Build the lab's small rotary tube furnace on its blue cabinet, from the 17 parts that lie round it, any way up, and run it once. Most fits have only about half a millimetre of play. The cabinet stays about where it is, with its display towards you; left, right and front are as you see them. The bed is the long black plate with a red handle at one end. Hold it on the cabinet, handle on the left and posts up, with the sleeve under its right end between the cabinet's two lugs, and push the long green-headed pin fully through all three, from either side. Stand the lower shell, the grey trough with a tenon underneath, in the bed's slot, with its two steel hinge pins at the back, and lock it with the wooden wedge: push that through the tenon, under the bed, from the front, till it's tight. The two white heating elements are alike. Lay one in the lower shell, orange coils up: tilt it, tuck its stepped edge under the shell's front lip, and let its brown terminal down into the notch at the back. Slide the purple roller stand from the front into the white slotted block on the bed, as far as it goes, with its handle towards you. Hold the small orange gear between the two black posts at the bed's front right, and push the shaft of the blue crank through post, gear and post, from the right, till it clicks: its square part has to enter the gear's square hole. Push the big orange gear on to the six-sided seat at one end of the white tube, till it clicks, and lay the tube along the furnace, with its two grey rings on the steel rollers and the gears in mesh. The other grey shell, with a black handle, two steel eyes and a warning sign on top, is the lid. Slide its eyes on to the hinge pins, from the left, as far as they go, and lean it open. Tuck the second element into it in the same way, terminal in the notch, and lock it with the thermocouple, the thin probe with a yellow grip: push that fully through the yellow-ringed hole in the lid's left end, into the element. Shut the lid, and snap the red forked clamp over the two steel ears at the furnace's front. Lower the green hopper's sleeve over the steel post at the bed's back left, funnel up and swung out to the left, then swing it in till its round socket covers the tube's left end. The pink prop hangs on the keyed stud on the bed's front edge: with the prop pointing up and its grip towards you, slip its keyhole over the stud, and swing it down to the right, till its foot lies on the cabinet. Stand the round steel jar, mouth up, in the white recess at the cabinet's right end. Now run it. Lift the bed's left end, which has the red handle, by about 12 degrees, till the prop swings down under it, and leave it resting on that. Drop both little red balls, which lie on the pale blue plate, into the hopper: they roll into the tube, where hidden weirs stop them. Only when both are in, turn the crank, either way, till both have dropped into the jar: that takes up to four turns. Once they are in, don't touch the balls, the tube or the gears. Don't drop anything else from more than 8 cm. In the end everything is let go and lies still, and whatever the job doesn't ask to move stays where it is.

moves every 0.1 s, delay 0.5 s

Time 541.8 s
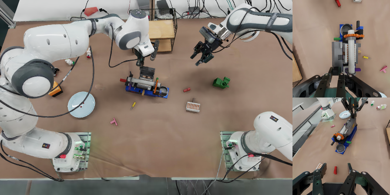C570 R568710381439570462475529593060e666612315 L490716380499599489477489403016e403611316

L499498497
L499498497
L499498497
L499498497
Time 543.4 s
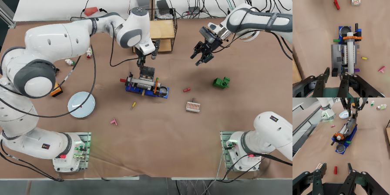C570 R568710381439570462475529593060e666612315 L492714380500599487477487404035e404611316

hold
L501499501
hold
hold
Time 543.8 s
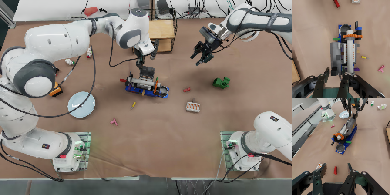C570 R568710381439570462475529593060e666612315 L490716380499599486477486404035e403611316

hold
hold
hold
R500497501501499500500e499499499
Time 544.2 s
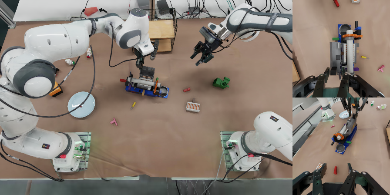C570 R568710381439570462475529593060e666612315 L490715380499599487477487404035e403611316

R502490503503499500500e500496495
R505478507506498501500e500491489
R509464511510496502500e500485480
R515450514514495501500e499478471
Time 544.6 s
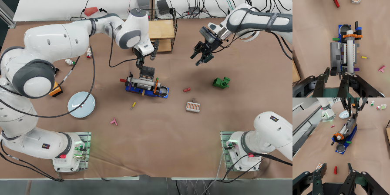C570 R568710381439570462475528593060e667611315 L490715380499599487477487404035e403611316

R521440514517493500500e494471462
R524435511519492497500e487466455
R525435506521490495500e479463450
R523440501522488492500e470462448
R521448495521486489500e460463448
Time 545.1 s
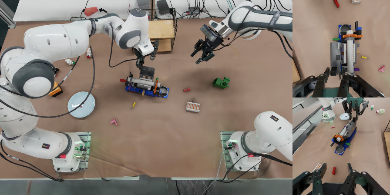C570 R568705383438570465472522593060e667610313 L490715380499599487477487404035e403611316

R518460491520484486500e450465451
R515474489518482484500e440469456
R512490487515481481500e431474463
R510508487510480480500e424480473
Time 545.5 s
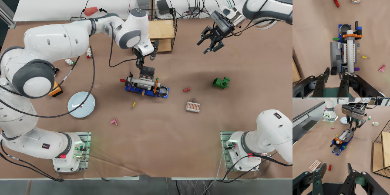C570 R573685387438573473464503593060e668604303 L490715380499599487477487404035e403611316

R508526487505479479500e419488486
R507543488500479479500e417496499
R507556489495478480500e418503512
R508566488490478483500e423511525
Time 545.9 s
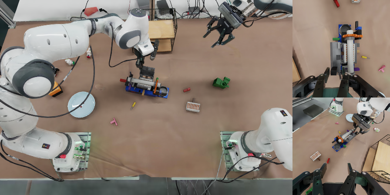C570 R576669384447582480448487584060e660596290 L490715380499599487477487404035e403611316

R509574487485479486500e430518537
R510578485481480490500e441524547
R511577481478481495500e453529553
R510573478475483500500e465533557
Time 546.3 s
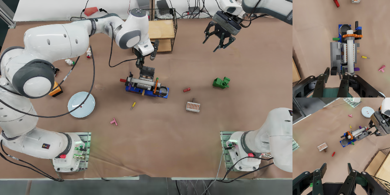C570 R576673377465590476428491569060e643592285 L490715380499599487477487404035e403611316

R509565476474485504500e476535558
R507557475474487508500e486536557
R504548475475489510500e494535554
R501539476477491512500e501534550
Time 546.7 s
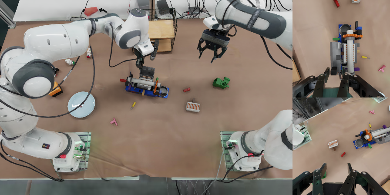C570 R578693370483589458414507550060e626595291 L490715380499599487477487404035e403611316

R499531478479493513500e506532545
R498523481481495513500e508529539
R498516485484496512500e509525533
R498511489487498509500e508521526
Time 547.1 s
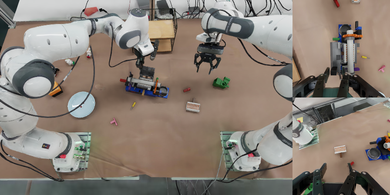C570 R580713361488575435406513532060e619603306 L490715380499599487477487404035e403611316

R498507494491499506500e506516520
R499504497494499503500e504512514
R499502499495500501500
R500501500496500500500
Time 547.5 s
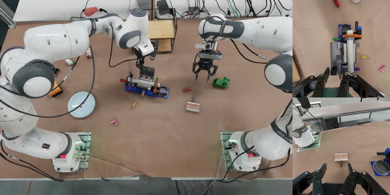C570 R580722353484559421403505523060e621610317 L490716380499599487477487404035e403611316

R501502500497500499500
R501503501497500499500
R502503501497500499500
R502503501
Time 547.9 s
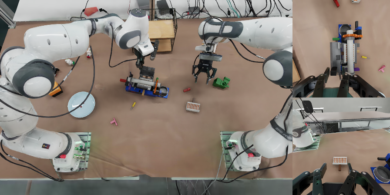C570 R579724351482553417402499521060e623613321 L490716380499599487477487404035e403611316

R501503501
hold
hold
R500498499
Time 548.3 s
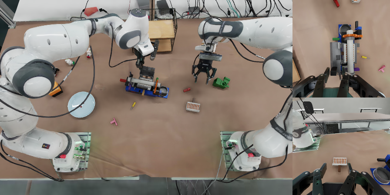C570 R579724351482551416402499521060e623614322 L490716380499599487477487404035e403611316

R501498499
R502498499
R502499499
R502499499
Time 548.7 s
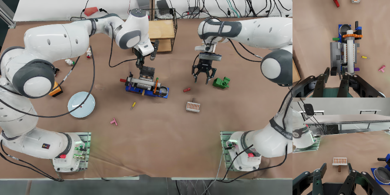C570 R579725351481549415402499521060e623616324 L490716380499599487477487404035e403611316

R503505503501500500489 L500489501
R504511507501500500489 L500479503
R504526508501500500489 L499472503499495499500
R504541508 L495469501497490499500
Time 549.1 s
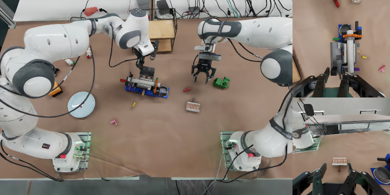C570 R579725351481549415402500521060e623616324 L490716380499599487477487404035e403611316

R503541507e507523521 L493475497497490499500
R503548502e508526523 L488478493495488498500
R501550499 L483481490494485497500
R500549498 L480482489493483497500
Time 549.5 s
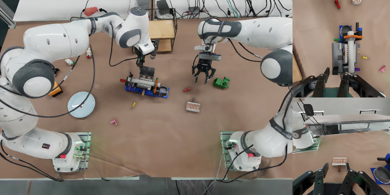C570 R579725352481549415402500521049e623616324 L491713381500599488477488403035e403611316

R499547492 L471485488493480496500
R498544487e508520515 L464488485492477496500
R498535484e512513512 L459492484491475496525
R498526482 L456495485491474496525
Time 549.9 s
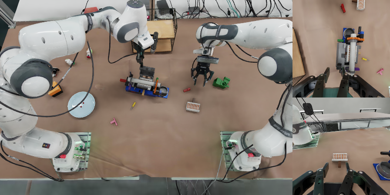C570 R580736352481550415402500522048e624621328 L491708384503599487486488402035e402610316

R500516487 L456498486491473496524
R503510491 L456500486491473496512
R504507495e515501503 L457501486491473496500
R504506496e517502504 L458501486490473496500
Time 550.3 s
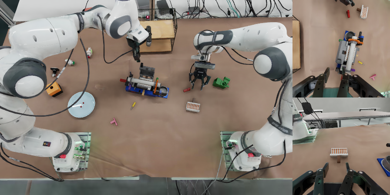C570 R579748350481549415402500522048e624626332 L485704385511598481504481402036e397607314

R503506496 L458501487490473496500
R503507497 L459500488489473496500
R503507496 L459501488488473497500
R501506497e513506505 L460501488487473497500
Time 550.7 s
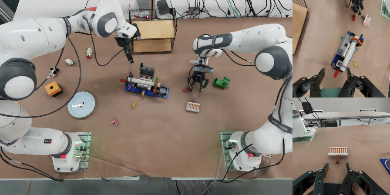C570 R578752347481549415402500522048e627628334 L474704384521595475527470408060e391603310

R499503498e514506505 L460500487486474497500
R498501500 L461499486485474497500
L461498486484475497500
R502500502 L461497486484476497500
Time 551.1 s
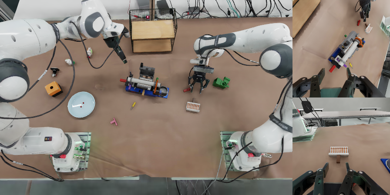C570 R578752346481550415402499522048e631628335 L463706384531590471547459422060e387600307

Re510504503 L462497486483476497500
Re511505504 L465496486483477498500
R498499500 L475495487487482498500
L480494487488484498500
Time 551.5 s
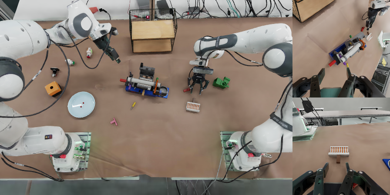C570 R578753345481550415402499521048e634629336 L452708384541585468563448442060e383599306

L484493488489486498500
Re509505503 L485493488490487498500
Re510505503 L486494489491488498500
L488494490492489498500
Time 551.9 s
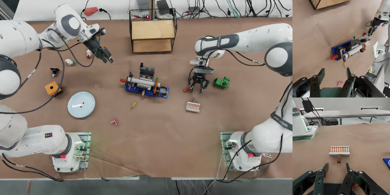C570 R579753346482550416402500521048e636630336 L441710383549579464572440466060e380599306

L489494490492490498500
L491494491492490497500
L493494492493491497500
Re508505502 L494494492493492497500
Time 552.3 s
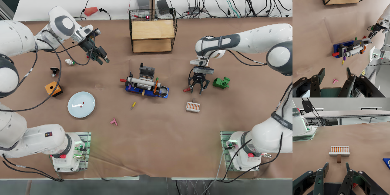C570 R579753346482550416402500521048e638630337 L436710382553576463575437480060e378599306

Re509505503 L494494492493492497500
L497494493494493497500
L499495494496494497500
L501495494497495497500
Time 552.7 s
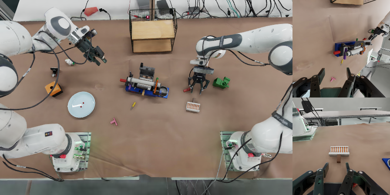C570 R579753346481550415402499522048e640631337 L432710382556574462577437490060e376599306

L502495494498496497500
L501495494498496497500
L501495494498497497500
L500495494498497498500
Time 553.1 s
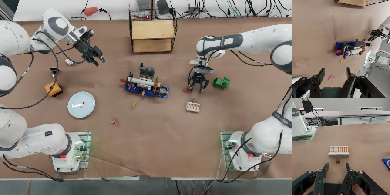C570 R578753346481550416402499521048e642632338 L430710381557572461577437496060e376599306

L499496495
L500496496
L500496497
L501497497
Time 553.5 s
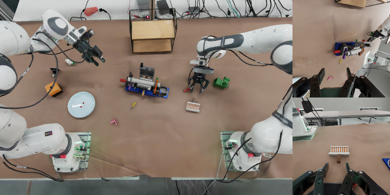C570 R578753346481550415402499521048e643632338 L431710381559571461577436498060e375599306

L501498498
hold
hold
L499501501
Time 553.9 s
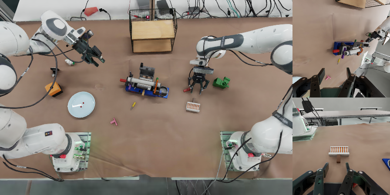C570 R578753346481550415402499521048e643632338 L430710381561569461575434502060e375599306

L499502502
L500501502
L500501502
L500501501
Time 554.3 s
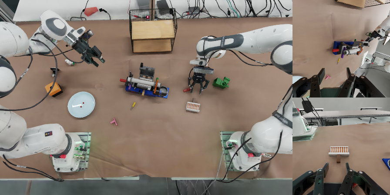C570 R578753346481550415402499521048e643632338 L431708380561570462576435501060e376598305

L500501501
L500501501
L500501501
R499503496499499499500 L500501501
R498506492 L500501501
R497508488 L500501501
R496510484 L500501501
R495511482 L500501501
R495511482e504504502 L500501501
R496509485e505504502 L500501501
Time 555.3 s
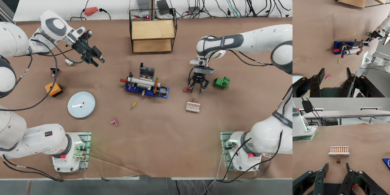C570 R578753346482550415402500521048e643632338 L430708380561570462576435501060e376598304

R496507486 L500501501
R496505488 L500501501
R498504490
R498503490
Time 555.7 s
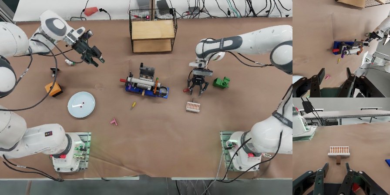C570 R578755342482550415402500521048e642633338 L430708380561570462576435501060e376598304

R498503490
R498503491e510504501
R498503492e510504502 L500500502
R498502493 L500500502
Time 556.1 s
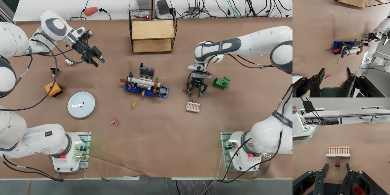C570 R577757339483550415402501520048e643634338 L430709380561570462576435501060e376598305

R499501494 L500500502
R499501495
R499501495
R498501495
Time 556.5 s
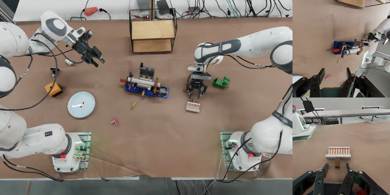C570 R576758338484550415402501520048e643634338 L430709379561570462576435501060e376598305

R499501496
R499500497
R500500499
hold
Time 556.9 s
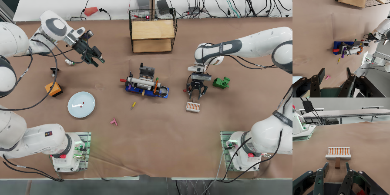C570 R576758337483550415402501520048e644634339 L430709380561570462576435501060e376598305

R500500501500500500460
R500500500500500500460
R500500500500500500460
R500500500500500500467
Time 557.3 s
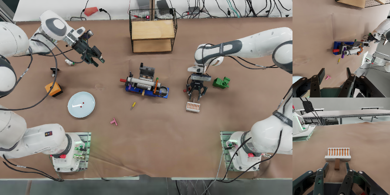C570 R576759336483550415402501520048e645635339 L430709380561570462576435501060e376598305

R500500500500500500484
R500500500500500500485
R500500500500500500486
R500500500500500500486
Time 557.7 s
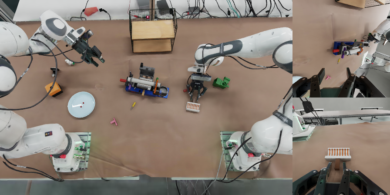C570 R576759336482549415402500520024e645635339 L430709380561570462576435501060e376599305

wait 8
R499490503
R498480507
R493464511
R490450515
R485433517
R479423517
R470418513502500500490
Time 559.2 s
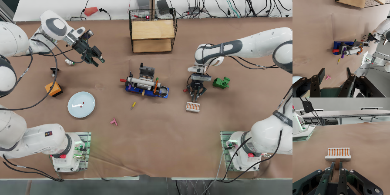C570 R576758336482549415402500521014e645634339 L430709380561570462576435501060e376599305

R464419510503500500490
R458422506505500499490
R455426504505500499490
R451429504506500499490
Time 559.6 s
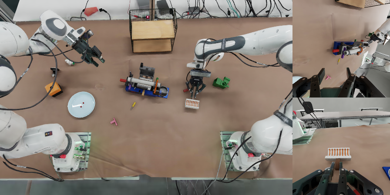C570 R572748340483550415402500520014e645631337 L430709380561570462576435501060e376599305

R448432504507500499490
R445435504510500499490e468473473
R442437504512500499490e467475473
R445447504515500499490
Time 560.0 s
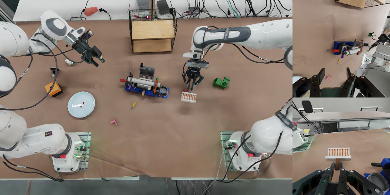C570 R562728344483553417402500520014e642623332 L430709380561570462576435501060e376599305

R448455504518500498490
R459467503516501499490
R465478505519500498490
R470487508522500497490
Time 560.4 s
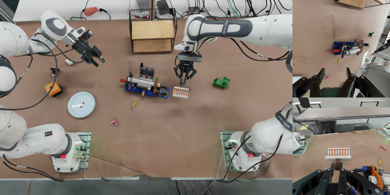C570 R546711346484561423402499520014e636616326 L430709380561570462576435501060e376599305

R471492510525499496490
R471492508527499496490
R474492506529499496490
R477491506529499495490
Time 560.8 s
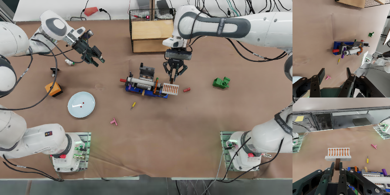C570 R531701347485573434402498520014e628611320 L430709380561570462576435501060e376599305

R482491506530499495490
R485491507530500495490
R486491508530500495490
R488491509530500495490
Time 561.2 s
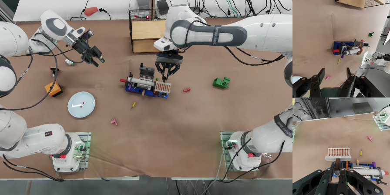C570 R521701350487587452402496520014e623608315 L430709380561570462576435501060e376599305

R488490509530500495490
R488489509529500495490
R488488509529500495490
R488487510529500495490
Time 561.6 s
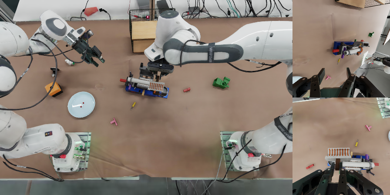C570 R513701352491597478402495519014e619604308 L430709380561570462576435501060e376599305

R489486510529500496490
R489485510529500496490
R489485510529500496490
R489486510529500496490
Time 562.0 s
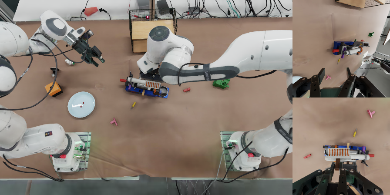C570 R507701354496600506402495517014e615602302 L430709380561570462576435501060e376599305

R489491509528501496490
R489497509528501495490
R488505509525501495490
R488510509522502496490
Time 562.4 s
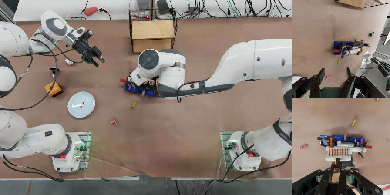C570 R502701356500594534401495515014e610602298 L430709380561570462576435501060e376599305

R489512510518502496490
R491506511513502497490
R491501511511502498490
R492497511510502498490
